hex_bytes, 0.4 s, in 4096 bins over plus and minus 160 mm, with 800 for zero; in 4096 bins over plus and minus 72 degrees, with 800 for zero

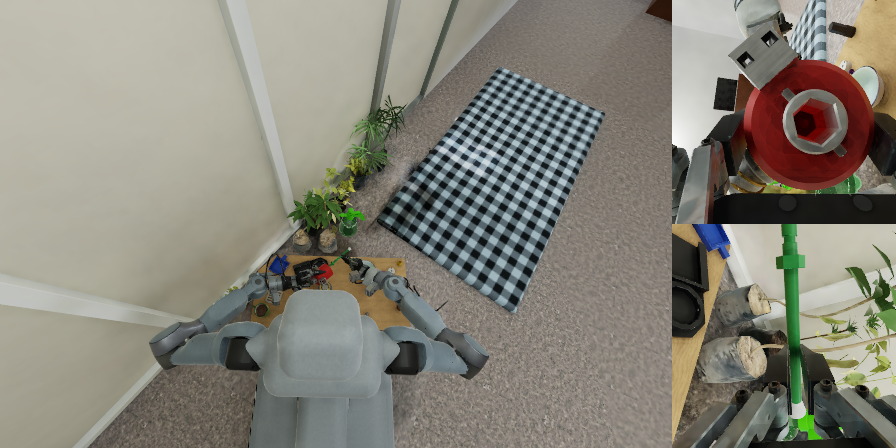R 54 1263 416, -73 33 60, -7 -90 42, 9. L -37 1226 311, 95 20 23, -13 96 -26, 70. Camera 1557, 2 91 42, 100 -2 0

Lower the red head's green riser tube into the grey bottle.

8B77F67C280A7E0803FFF8027FB802800800800B61
